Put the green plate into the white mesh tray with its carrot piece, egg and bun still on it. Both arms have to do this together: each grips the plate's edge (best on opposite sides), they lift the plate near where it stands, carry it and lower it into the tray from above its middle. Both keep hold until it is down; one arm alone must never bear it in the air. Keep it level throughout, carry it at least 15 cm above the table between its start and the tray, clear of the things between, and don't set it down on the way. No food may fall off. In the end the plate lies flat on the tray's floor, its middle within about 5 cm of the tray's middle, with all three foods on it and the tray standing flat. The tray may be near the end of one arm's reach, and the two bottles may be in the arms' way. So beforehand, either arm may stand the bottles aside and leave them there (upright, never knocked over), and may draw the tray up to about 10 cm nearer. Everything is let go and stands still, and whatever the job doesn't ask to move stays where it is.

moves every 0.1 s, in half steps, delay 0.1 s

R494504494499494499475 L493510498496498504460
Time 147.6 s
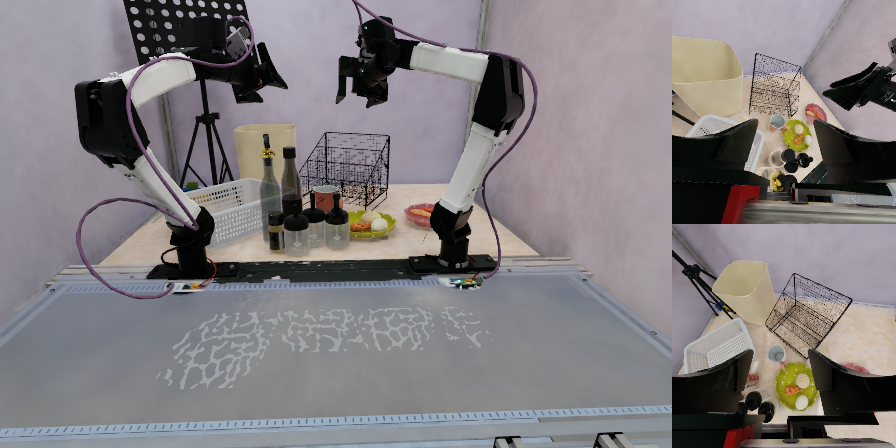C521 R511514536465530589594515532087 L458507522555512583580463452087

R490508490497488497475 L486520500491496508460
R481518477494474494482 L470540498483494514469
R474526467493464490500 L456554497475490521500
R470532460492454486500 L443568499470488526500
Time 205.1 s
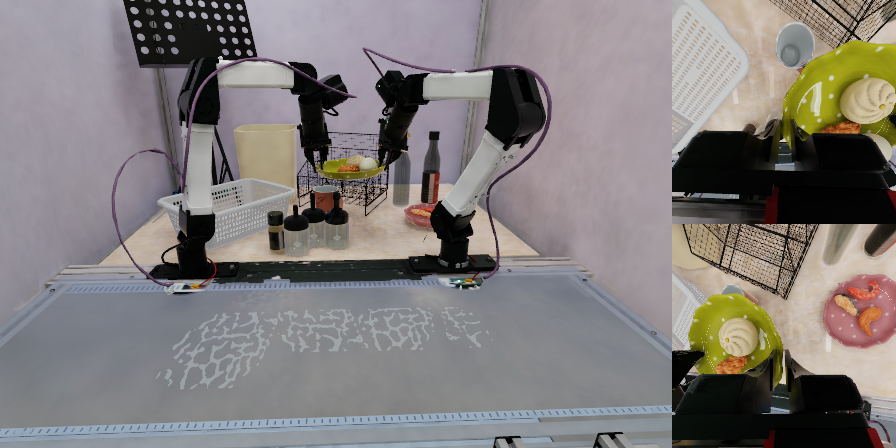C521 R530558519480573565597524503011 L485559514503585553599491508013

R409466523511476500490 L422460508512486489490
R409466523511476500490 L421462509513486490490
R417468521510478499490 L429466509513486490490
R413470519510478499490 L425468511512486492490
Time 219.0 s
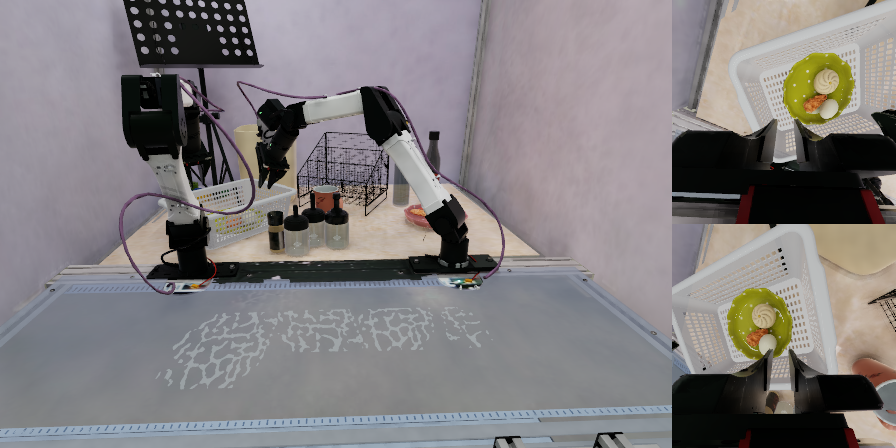C521 R444575533447574541580527554023 L402567509478585548585492552025

R506436506503510511500 L515488481499496493500
R506436506503510511500 L516488482499496493500
R506436506503510511500 L516488482499496493500
R506436506503510511500 L515488481499496493500
R506436506503510511500 L515488481499496493500
R506438506503510511500 L515488481499496493500
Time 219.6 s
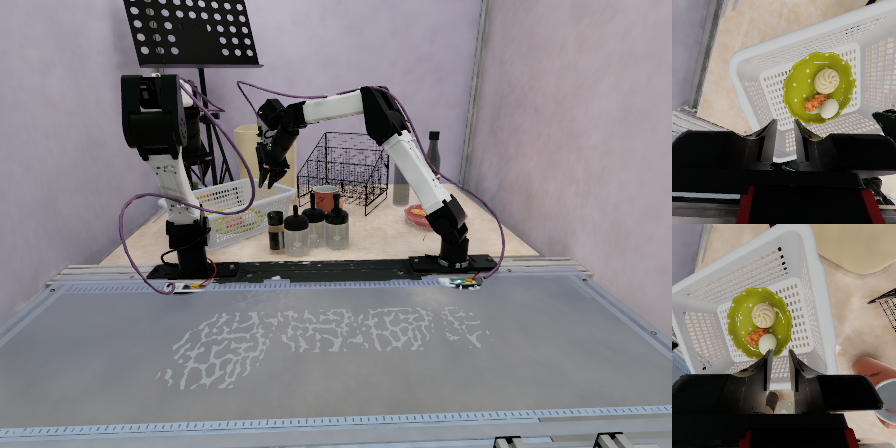C521 R444574533447575541580527554023 L402567509478585548585492552025

R503444506504508510500 L515488481499496493500
R503466506503508506500 L516488482499496493500
R503492506500506503500 L515488483499496493500
R504508504 L512490489500498494500
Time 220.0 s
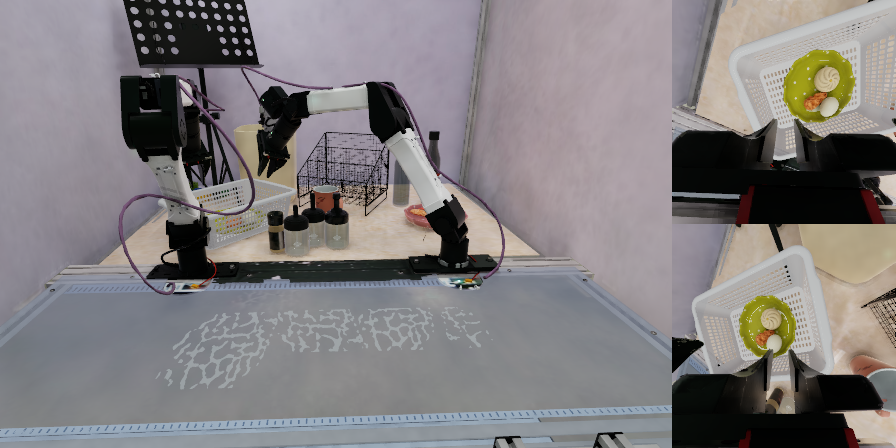C521 R444565534444571543579530553023 L403566508479585547584492553025

R504510504 L507494493
R504510504 L507496496
R504510504 L507496496
R504512504 L507494496
R504510504 L507494496
R504510504 L507494496
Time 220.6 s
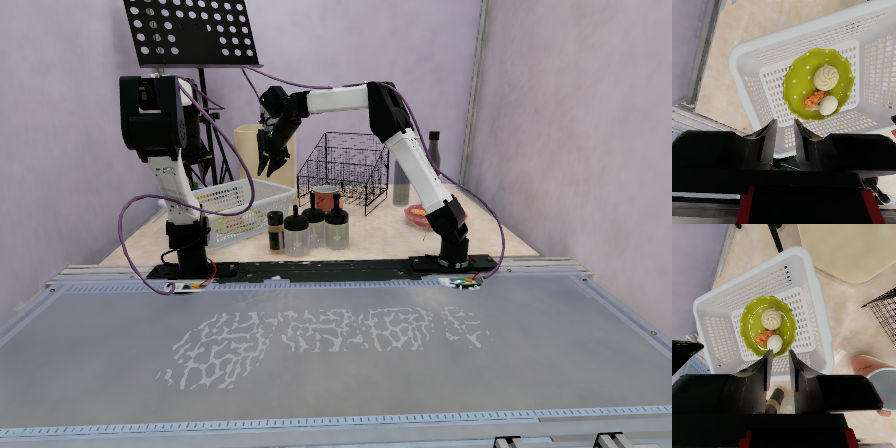C521 R444565534444571544579530553023 L403566507479586547584491553025

R504510504 L507494496
R504510504 L507494496
R504510504 L506496497
R504510504 L506498497
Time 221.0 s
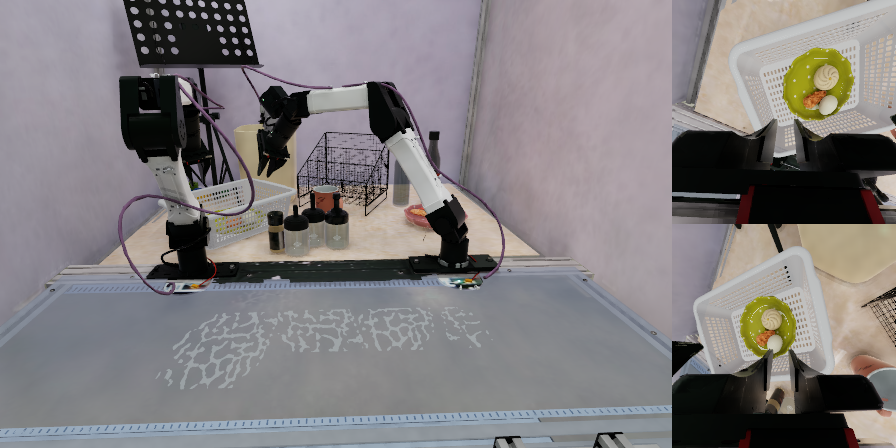C521 R444565534444571544579531552023 L403565507479586547584491554025

R504510504 L506500500
R504510504 L506500500
R504510504 L506500500
R504510504 L506500500
R504512504 L506500500
R503510503 L504500502
R503510503 L504500502
R503510503
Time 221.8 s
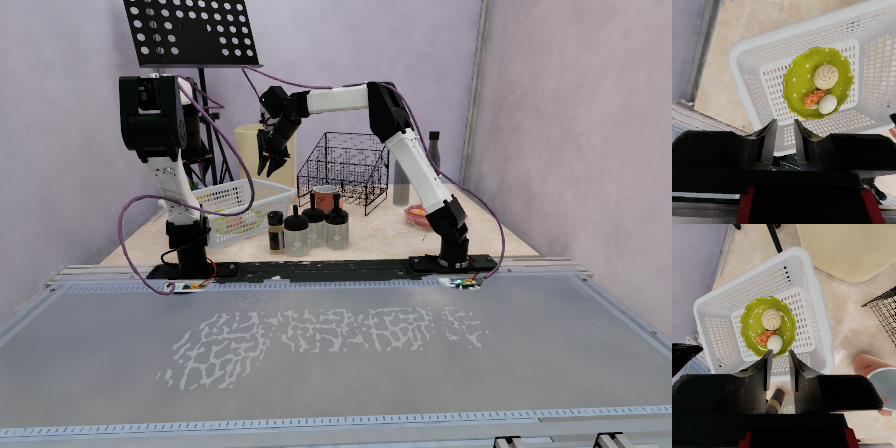C521 R444565534444570544580531552023 L404565506479586547584491554025

R503510503
R503510503
R503510503
R503510503
R503510503
R504510502
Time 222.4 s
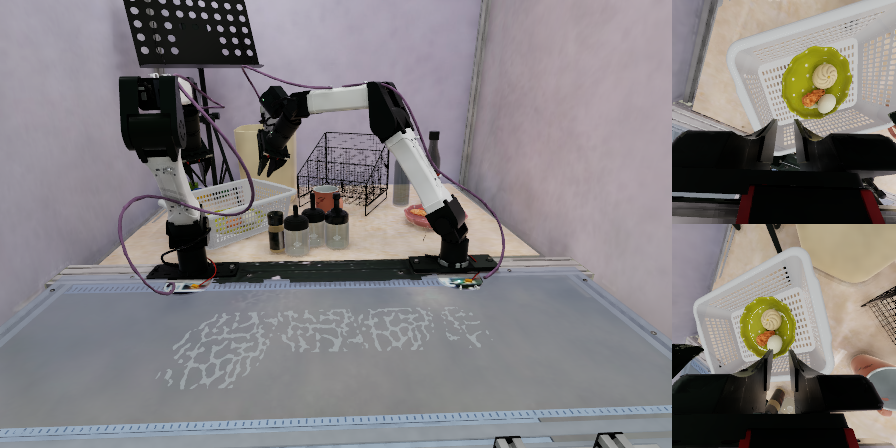C521 R444565534444570544580531552023 L404565506480586547584490554025

done
